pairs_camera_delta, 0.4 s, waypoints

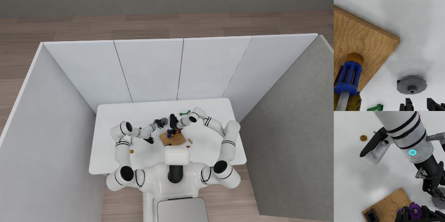R 22 142 1287, -43 36 83, 3 -91 41, 26. L -40 89 1418, 38 -18 91, -84 -48 26, 31. Camera 1356, 1 -48 -88

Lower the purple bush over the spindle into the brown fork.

R: position x=+1 y=+3 z=+3 rotation rx=-0.2 ry=+0.3 rz=-0.1 grip=-2 | L: grip=-1
